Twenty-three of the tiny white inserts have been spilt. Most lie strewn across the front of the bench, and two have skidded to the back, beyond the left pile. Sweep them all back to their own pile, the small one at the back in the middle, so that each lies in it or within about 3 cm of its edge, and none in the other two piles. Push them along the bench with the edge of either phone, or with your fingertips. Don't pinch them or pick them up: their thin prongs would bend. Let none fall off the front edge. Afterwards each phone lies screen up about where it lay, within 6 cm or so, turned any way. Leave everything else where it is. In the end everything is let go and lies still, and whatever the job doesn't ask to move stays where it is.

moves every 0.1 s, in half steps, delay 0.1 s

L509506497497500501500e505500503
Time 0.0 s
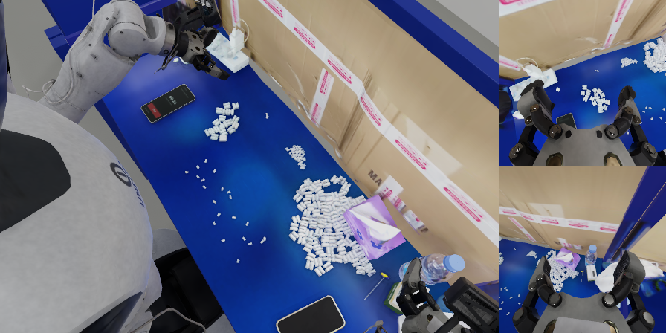C565 R576629263565528571574501432121e471655203 L482658404577559523528502404121e380649339

L537524489487500501500e521502512
L571548474477500501500e541502526
L603568457469502506500e559500538
L617584443465502512500e575494547
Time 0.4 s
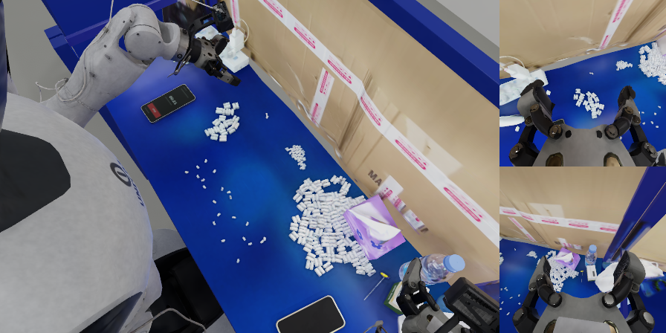C565 R576629263565528571574501432121e471655203 L492665401576562517529491405121e386649343

L619596436466500521500e585486554
L606604437472498530500e589478554
L584604449481496535500e589470554
L558596469490494539500e584464551
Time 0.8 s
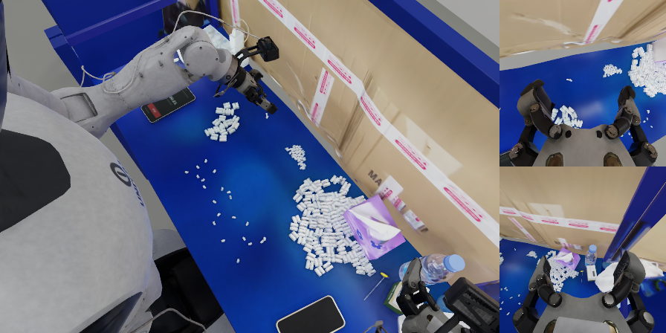C565 R576629263565528571574501432121e471655203 L513685389565576503534475409121e401646352

L531586494498490538500e573462546
L510568514506488533500e560464536
L497550525508490527500e544470528
L498526520506494516500e529480518
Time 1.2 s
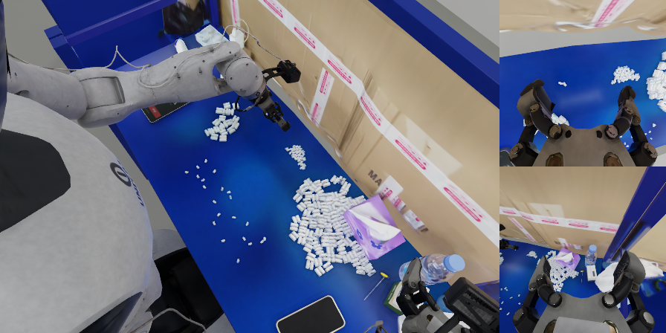C565 R576629263565528571574501432121e471655203 L518701387544590506546483413121e414640360

L499508512503496507500e512490508
L499502504
hold
hold
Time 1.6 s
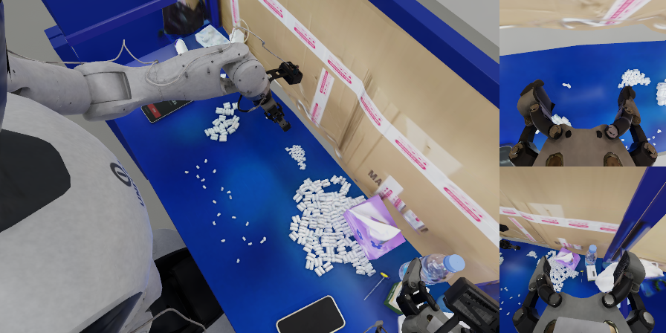C565 R576629263565528571574501432121e471655203 L518704389539592509549487414121e418638362

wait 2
L500504500500508500475
L498510499500514500475
L497514501500516500483
L497514498500516500500
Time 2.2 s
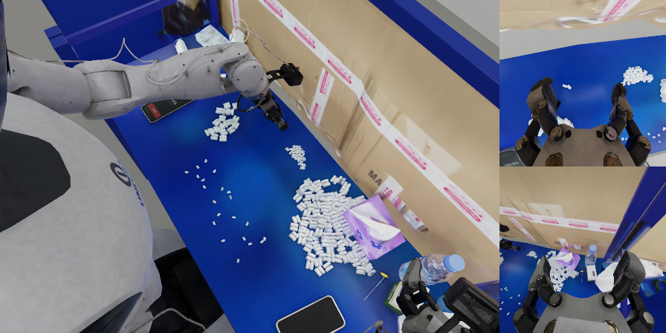C565 R576629263565528571574501432121e471655203 L518705389540592506543487411097e418637362

L497514498502516501500
L498514499502514501500
L500512500500508500500
L499510502
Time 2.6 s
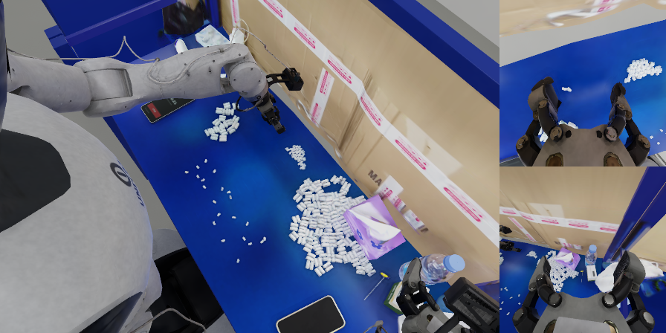C565 R576629263565528571574501432121e471655203 L517708389540592502534488407096e418636363

L500510500
L501510498
L502510497
L503510495
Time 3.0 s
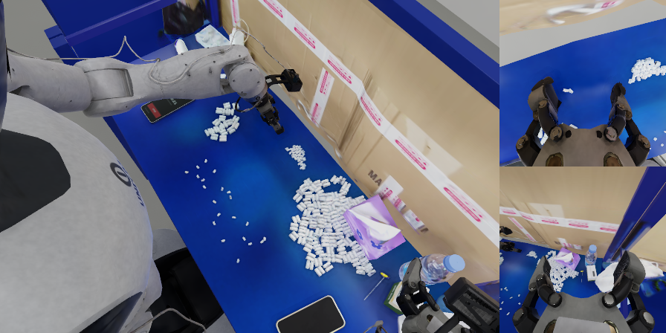C565 R576629263565528571574501432121e471655203 L517710389540592502533488407096e418636363

L502510497
L502510497
L499514494
L500500500
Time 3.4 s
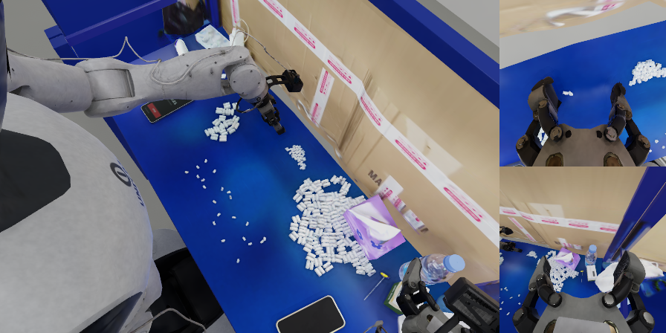C565 R576629263565528571574501432121e471655203 L518710390541591502533487407096e419636363

L500500500500500500500
hold
hold
hold
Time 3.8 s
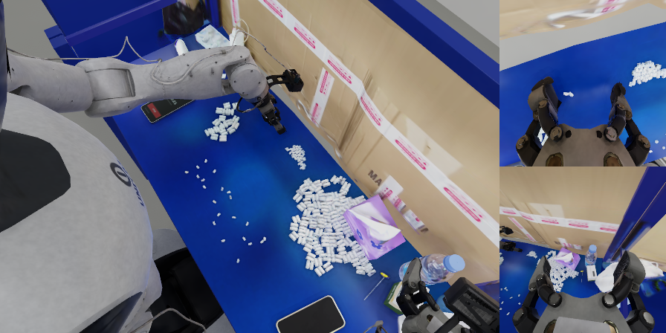C565 R576629263565528571574501432121e471655203 L518710390541591502533488406096e419636363

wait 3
L504500481
L508500464
L519500448499500502500
L524500444499498502500
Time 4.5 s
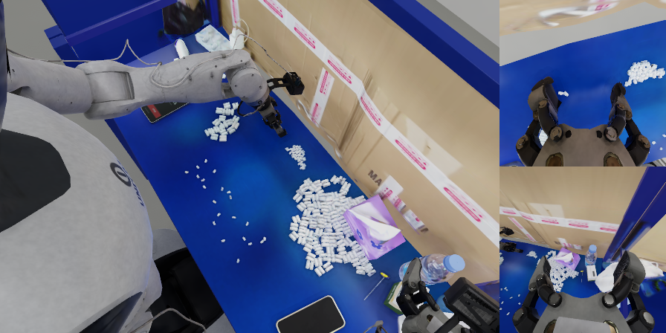C565 R576629263565528571574501432121e471655203 L519710386541591503534488407096e419637361

L530498443499496502500
L530500446499496502500
L535498446498496499500
L535498449498494499500
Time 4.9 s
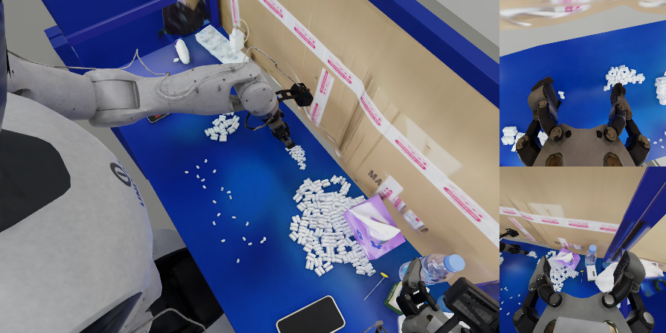C565 R576629263565528571574501432121e471655203 L524710377540592504537488408096e422638358

L534500451
L534500451500496500500
L532500449
L532500447
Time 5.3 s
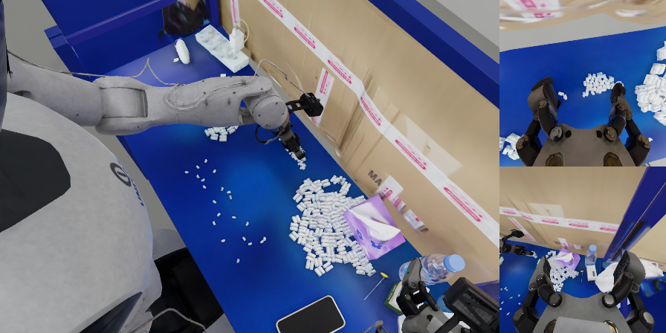C565 R576629263565528571574501432121e471655203 L531710367540591506541487410096e428639352

L527500458
L520500468
L502486497
L486474520
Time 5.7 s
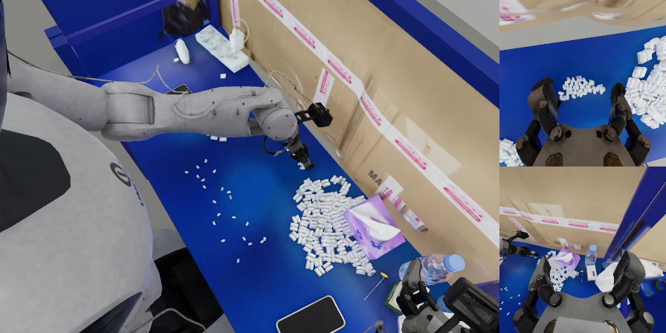C565 R576629263565528571574501432121e471655203 L535710360540591505541487410096e431638349

L453462540
L425458545
L399460547500500500508
L386460545500500500508
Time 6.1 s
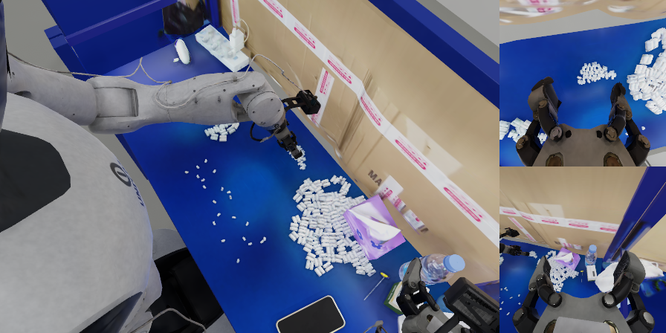C565 R576629263565528571574501432121e471655203 L524703367540592505541487410097e420640355

L375476547503498502506
L373490546505496503500
L370502544505496503500
L370504544505496503500e380472526
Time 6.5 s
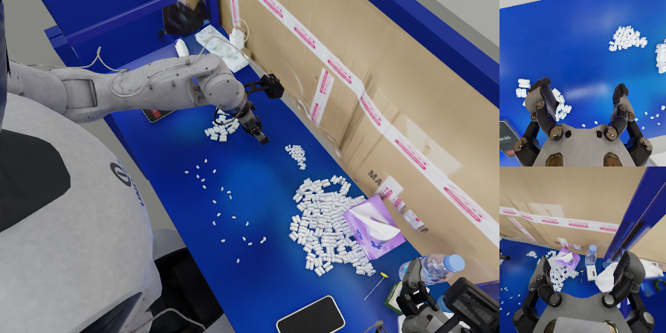C565 R576629263565528571574501432121e471655203 L500699376538592508543490410104e397640362

L369506546504494505500e382460523
L371506547505494506500
L369506546507494505500
L367508544507496505500
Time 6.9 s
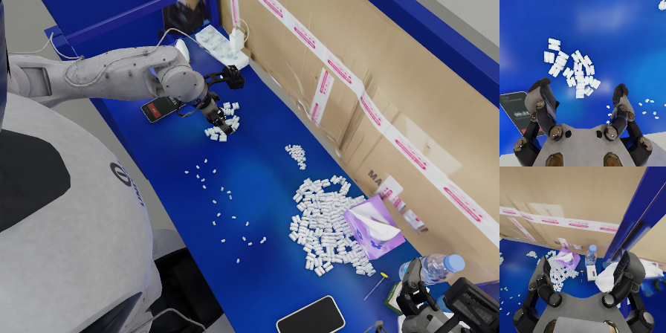C565 R576629263565528571574501432121e471655203 L477700384536593512546493412104e377635365

L366508546505496506500
L367508544504496508500
L370508544505496506500
L374508542505494506500
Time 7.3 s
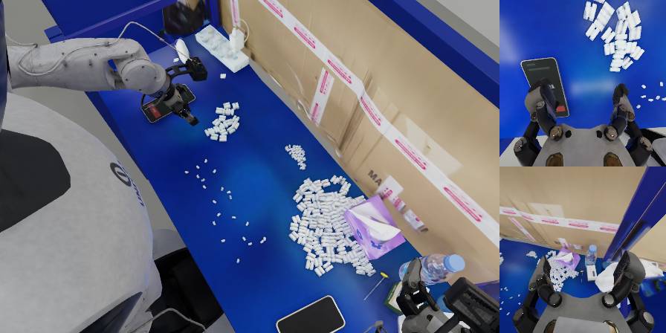C565 R576629263565528571574501432121e471655203 L449701395533593517549498413104e355621364

L393516535504496505500
L414522530
L438520523
L457516517
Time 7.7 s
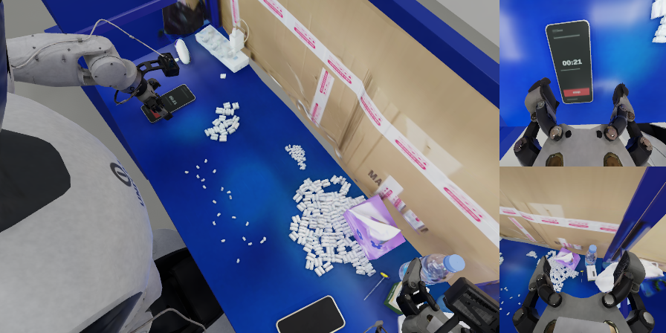C565 R576629263565528571574501432121e471655203 L431703401531593520550502414104e345612361

L482508509
L492504504
hold
hold
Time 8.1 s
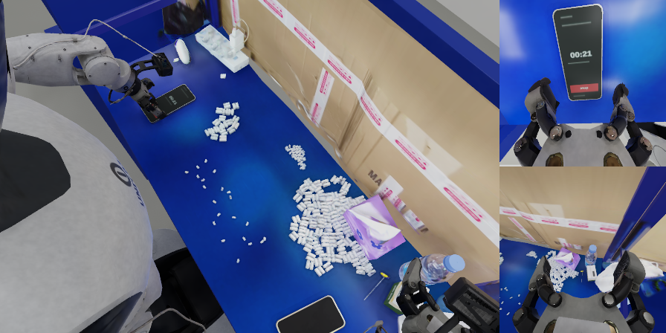C565 R576629263565528571574501432121e471655203 L426705403530593520551502414104e343611359

R499502504e502500497
R497506518499498504500e507496490
R493514534500496510500e516492480
R490524549500494514500e522488472
R484538559498494520500e529484464
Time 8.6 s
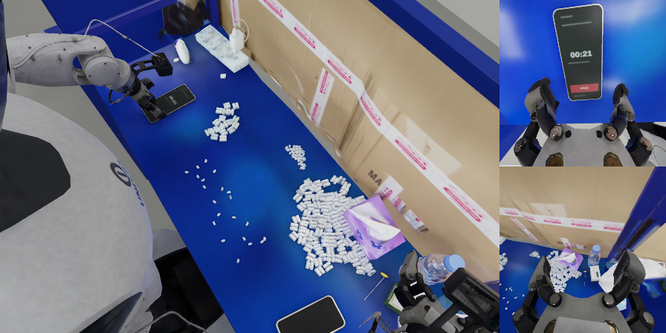C565 R575630266564530571574504433121e472655201 L426705403530593520551502414104e343611359

R476556566495494525500e535480456
R467574565488494528500e539474451
R459596556483496532500e541468448
R452614542478500536500e541464448
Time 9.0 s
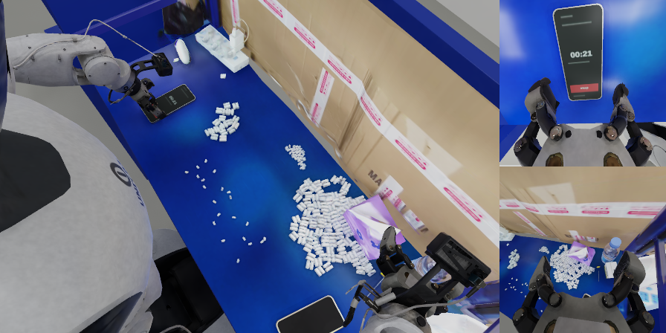C565 R570643279554545571573516434121e479650192 L426705403530593520551502414104e343611359

R448630520473504535500e541460448
R443640495469508534500e538456448
R439646468463512533500e536452452
R438646442460514530500e533452455
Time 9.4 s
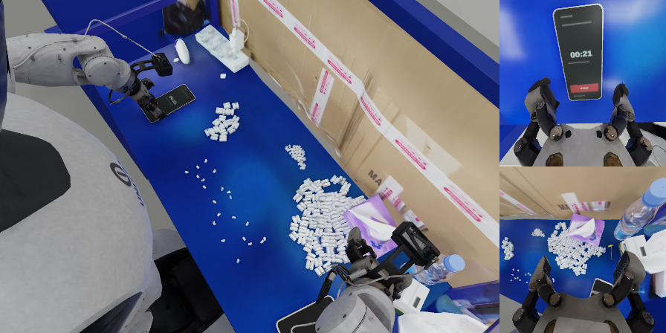C565 R562665282545566560566522428121e486643183 L426705403530593520551502414104e343611359

R442634421460516526500e530452460
R450620407461516522500e527454465
R455602403463516515500e522458472
R462578411468514512500e518466478
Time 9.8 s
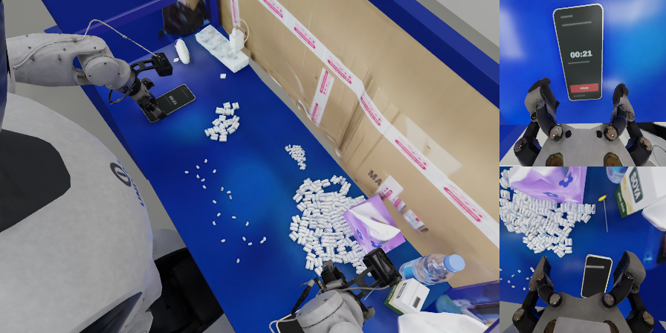C565 R549695265535588531551510414121e492633174 L426705403530593520551502414104e343611359

R471554429476510510500e513474485
R483532454485506504500e508484491
R494512481494502501500e505492496
R498502496
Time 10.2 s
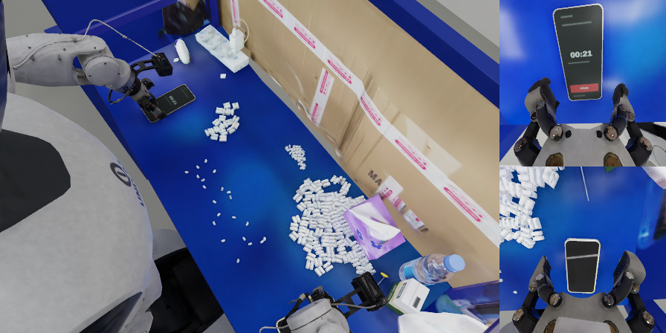C565 R545704253532593516545500411121e495628171 L426705403530593520551502414104e343611359

hold
hold
hold
R498518503500500500483 L503516499
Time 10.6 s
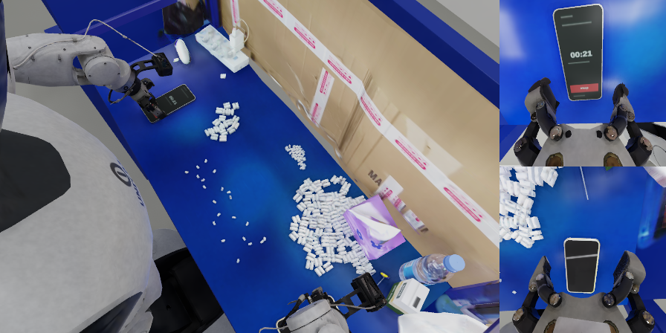C565 R544705253532594515545499411121e495628171 L426705403530593520551502414104e343611359

R497536508500500500483 L504532501497498501500
R495540507499500502489 L501534498
R498528503 L503526499
R502516501 L501518498
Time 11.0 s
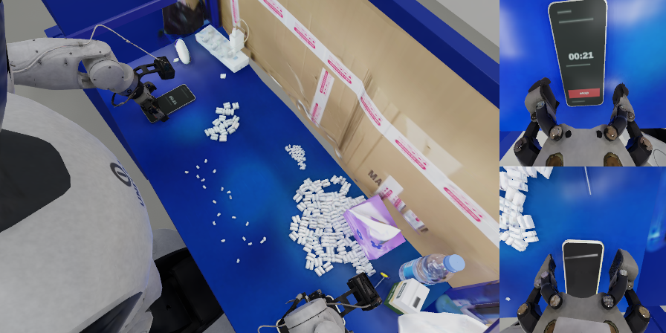C565 R544710253532594515545499411104e494631173 L427709403530593519552501415104e345613360

R499512502e485516507 L499514497
R499508502500500500460e487514505 L498508499502500501460
R497504501500500500460 L498504499502500501460
R500502500500500500460 L499502497500502500460
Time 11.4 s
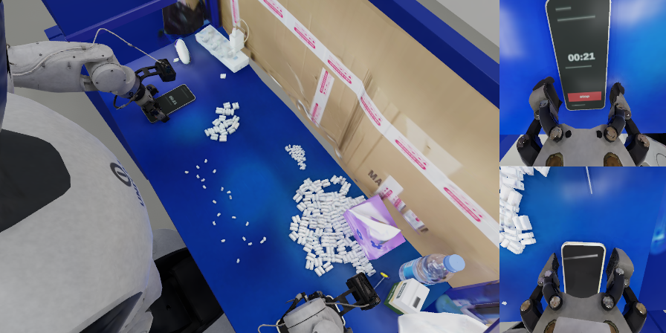C565 R544712253532594515545499411093e492633174 L427712404530593520552501415093e346615359

R495506497499500502460 L497506491497502501460
R495506497499500502460 L497506491497500501460
R497506498499500502460 L496506492497500501460
R497506498 L496506492
